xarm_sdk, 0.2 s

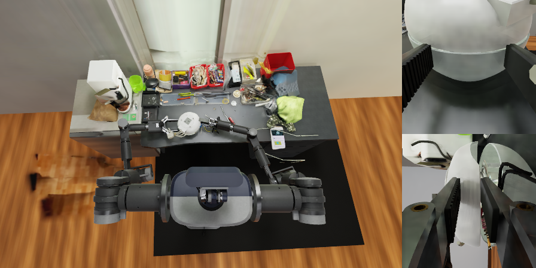R 488 29 92, 27 96 -11, 1 -12 -99, 19. L 467 186 55, 14 -97 -21, -99 -14 1, 64. Camera -16 36 1355, 31 0 -95, 0 -100 1
right.set_servo_cartesian([488.1, 28.7, 92.1, -96.2, -2.4, -15.6])
right.set_gripper_position(215)
left.set_servo_cartesian([467.3, 185.6, 54.6, 177.2, -77.8, -79.1])
left.set_gripper_position(732)

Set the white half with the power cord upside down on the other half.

right.set_servo_cartesian([489.3, 22.9, 82.5, -98.4, -3.8, -15.6])
right.set_gripper_position(367)
left.set_servo_cartesian([467.4, 183.7, 54.0, 178.6, -77.9, -80.8])
left.set_gripper_position(718)
